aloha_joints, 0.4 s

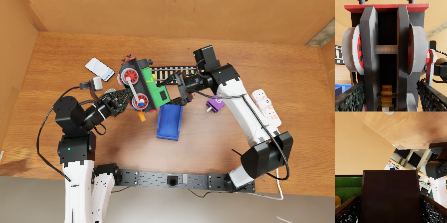R joints 26 101 93 -53 -64 87, 296 52 283, -20 90 -39, -78 -38 -49, 62. L joints 11 46 47 -17 53 -44, 269 167 344, 72 -67 -16, -28 -50 82, 56. Camera 28 31 901, 31 1 -95, 5 -100 1
[0.190, 0.797, 0.812, -0.288, 0.917, -0.763, 0.59, 0.447, 1.769, 1.619, -0.931, -1.120, 1.524, 0.66]

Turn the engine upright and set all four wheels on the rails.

[0.503, 0.765, 0.890, -0.633, 1.204, -0.462, 0.60, 0.447, 1.767, 1.617, -0.919, -1.136, 1.529, 0.48]
